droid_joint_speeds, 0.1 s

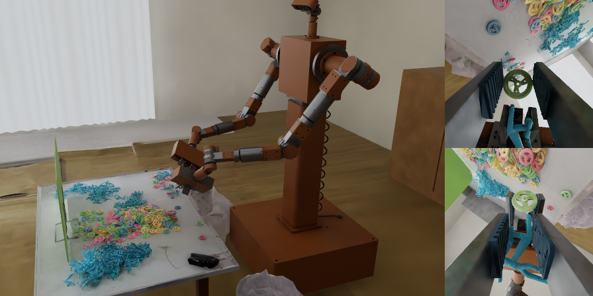R joints 125 -95 -94 -48 59 55 63, 598 -4 168, 44 77 -45, -82 15 -55, 21. L joints -122 -102 104 -52 -47 60 -72, 621 33 132, 22 -77 -60, 88 -11 47, 29. Camera 1023 1679 930, -32 -88 -34, -94 34 0

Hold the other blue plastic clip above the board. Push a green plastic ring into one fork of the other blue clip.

[0.00, 0.00, 0.00, 0.00, 0.00, 0.00, 0.00, 1.00, 0.03, 0.00, 0.01, -0.04, 0.02, 0.01, -0.02, 1.00]
